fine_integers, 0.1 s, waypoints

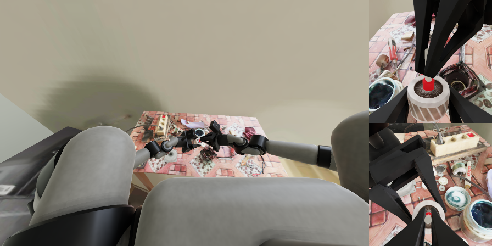R 410 -34 153, 36 83 -43, 92 -40 0, 6. L 416 -16 119, 24 -90 -35, -96 -16 -24, 41. Base. Camera 64 60 633, 70 0 -72, 0 -100 0
41024,-3407,15337,-18820,-12376,-11849,616,41643,-1590,11865,15618,-15502,13129,4103,0,0,0

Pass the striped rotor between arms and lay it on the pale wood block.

41041,-3268,15562,-18881,-12413,-11788,1982,41632,-1539,11686,15659,-15497,13015,0,-4,13,9
